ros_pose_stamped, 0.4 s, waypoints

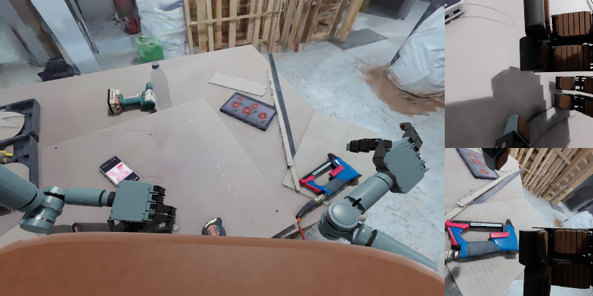R 464 -444 207, 63 23 -74, -26 96 8, 145, tips -79 -43 124, -125 -204 92, -100 -217 86, -14 -82 61, 5 -92 53. L 287 197 14, 15 2 -99, 34 -94 4, 58, tips -75 72 109, -82 138 115, -59 152 113, -12 82 61, 8 92 53. Base. Camera 60 -2 688, 61 0 -79, 3 -100 3
right_pose: {position: {x: 0.4638, y: -0.4444, z: 0.2066}, orientation: {x: -0.108, y: 0.927, z: 0.083, w: 0.350}}
right_gripper: {position: 0.1445}
right_thumb: {thumb_x: -0.0787, thumb_y: -0.0427, thumb_z: 0.1237}
right_index: {index_x: -0.1254, index_y: -0.2037, index_z: 0.0917}
right_middle: {middle_x: -0.1004, middle_y: -0.2170, middle_z: 0.0863}
right_ring: {ring_x: -0.0142, ring_y: -0.0815, ring_z: 0.0614}
right_little: {little_x: 0.0055, little_y: -0.0918, little_z: 0.0526}
left_pose: {position: {x: 0.2870, y: 0.1969, z: 0.0145}, orientation: {x: 0.982, y: 0.172, z: 0.078, w: 0.005}}
left_gripper: {position: 0.0576}
left_thumb: {thumb_x: -0.0748, thumb_y: 0.0722, thumb_z: 0.1094}
left_index: {index_x: -0.0818, index_y: 0.1383, index_z: 0.1149}
left_middle: {middle_x: -0.0595, middle_y: 0.1521, middle_z: 0.1135}
left_ring: {ring_x: -0.0121, ring_y: 0.0825, ring_z: 0.0614}
left_little: {little_x: 0.0084, little_y: 0.0917, little_z: 0.0532}
base: {forward: 0.0000, left: 0.0000, turn_left: 0.000}

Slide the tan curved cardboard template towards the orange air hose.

right_pose: {position: {x: 0.4637, y: -0.4442, z: 0.2065}, orientation: {x: -0.108, y: 0.927, z: 0.082, w: 0.349}}
right_gripper: {position: 0.1447}
right_index: {index_x: -0.1255, index_y: -0.2039, index_z: 0.0915}
right_middle: {middle_x: -0.1007, middle_y: -0.2173, middle_z: 0.0859}
right_ring: {ring_x: -0.0142, ring_y: -0.0816, ring_z: 0.0617}
right_little: {little_x: 0.0055, little_y: -0.0919, little_z: 0.0528}
left_pose: {position: {x: 0.2695, y: 0.1936, z: 0.0144}, orientation: {x: 0.982, y: 0.171, z: 0.075, w: 0.004}}
left_gripper: {position: 0.0602}
left_thumb: {thumb_x: -0.0742, thumb_y: 0.0720, thumb_z: 0.1094}
left_middle: {middle_x: -0.0594, middle_y: 0.1520, middle_z: 0.1135}
left_ring: {ring_x: -0.0120, ring_y: 0.0822, ring_z: 0.0609}
left_little: {little_x: 0.0084, little_y: 0.0915, little_z: 0.0527}
